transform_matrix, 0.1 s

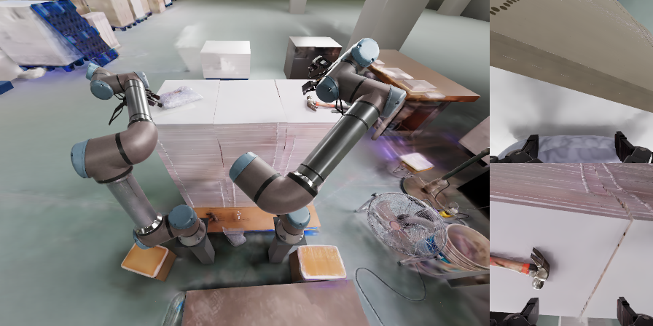R 437 -347 186, 69 9 -72, -13 99 -1, 88. L 589 461 51, 33 -68 -65, 90 43 0, 88. Camera -340 -4 567, 66 -2 -75, -2 -100 1
right matrix: -0.715 -0.134 0.686 0.437 -0.100 0.991 0.089 -0.347 -0.692 -0.005 -0.722 0.186; gripper: 0.088
left matrix: -0.281 0.903 0.326 0.589 0.591 0.430 -0.682 0.461 -0.756 0.002 -0.655 0.051; gripper: 0.088

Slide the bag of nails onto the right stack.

right matrix: -0.715 -0.133 0.686 0.437 -0.100 0.991 0.089 -0.347 -0.692 -0.005 -0.722 0.186
left matrix: -0.253 0.921 0.295 0.601 0.604 0.388 -0.696 0.441 -0.756 0.002 -0.655 0.052
